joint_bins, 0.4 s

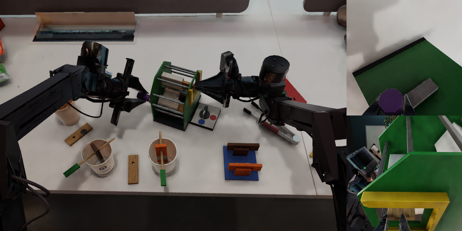R joints 12 141 96 48 -77 92, 504 -22 128, 1 100 0, -1 0 -100, 10. L joints -9 121 95 -30 30 -79, 504 129 84, 37 -58 -72, 74 -28 61, 18. Camera 8 8 711, 57 5 -82, 4 -100 -4

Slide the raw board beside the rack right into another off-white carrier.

131 132 136 124 131 127 29 128 128 128 128 128 128 15
